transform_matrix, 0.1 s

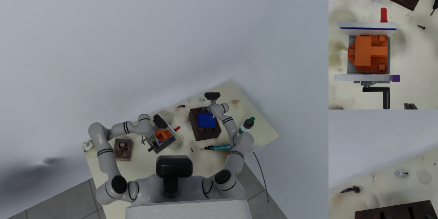R 587 -306 159, 56 0 -83, 1 -100 1, 61. L 289 70 225, 7 -12 -99, -81 -58 1, 4. Camera -146 48 1287, 54 -4 -84, -4 -100 2
right matrix: 0.828 0.009 0.561 0.587 0.010 -1.000 0.001 -0.306 0.561 0.005 -0.828 0.159; gripper: 0.061
left matrix: 0.579 -0.812 0.072 0.289 -0.804 -0.583 -0.118 0.070 0.138 0.011 -0.990 0.225; gripper: 0.004

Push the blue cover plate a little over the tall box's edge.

right matrix: 0.824 -0.004 0.566 0.591 -0.001 -1.000 -0.005 -0.313 0.566 0.003 -0.824 0.152
left matrix: 0.575 -0.815 0.073 0.292 -0.806 -0.580 -0.119 0.067 0.139 0.010 -0.990 0.222; gripper: 0.003
